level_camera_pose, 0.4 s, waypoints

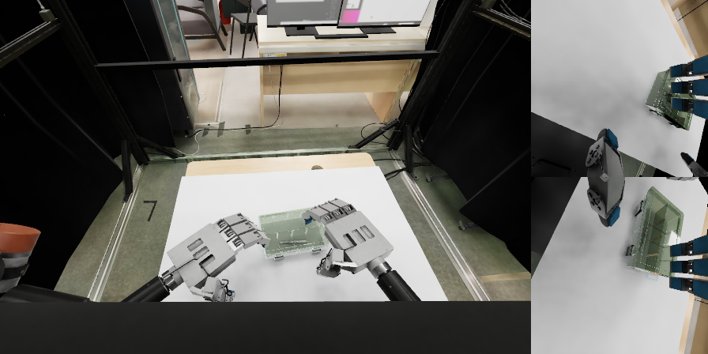R 152 622 247, -6 100 -2, -17 -3 -98, 115, tips -101 -42 147, -146 -178 140, -118 -196 137, -89 -213 135. L -84 622 192, 6 100 3, 30 -5 95, 124, tips -103 41 146, -145 187 137, -115 203 136, -84 217 135. Base. Head 0 50. Camera 701, -1 77 64, 100 1 0
R538656312494600498483497402115t500500500i500500500m500500500r500500500 L479656298506600503530495595124t500500500i500500500m500500500r500500500 B500500500 E500500

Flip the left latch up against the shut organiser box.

R541656316494600497487496401130t500502501i496494498m496494498r496494498 L481655300505600504526495596131t500499500i499502499m499502499r499502499
